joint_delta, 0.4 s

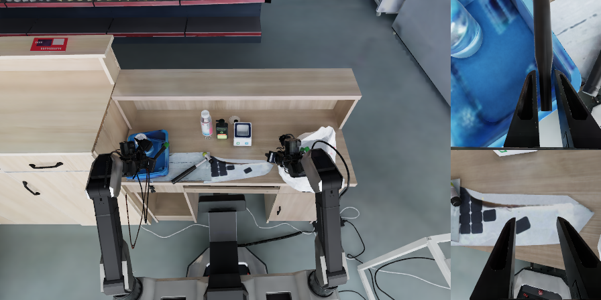R joints 8 131 -66 -30 15 20, 514 -222 145, 66 38 -65, 7 -89 -45, 34. L joints 4 131 -72 -16 -22 23, 513 315 143, 61 -31 -73, -46 -89 0, 14. Camera -114 -12 1153, 55 0 -83, -3 -100 -2

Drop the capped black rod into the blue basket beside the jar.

R365498390687519217501 L576599441490452562486
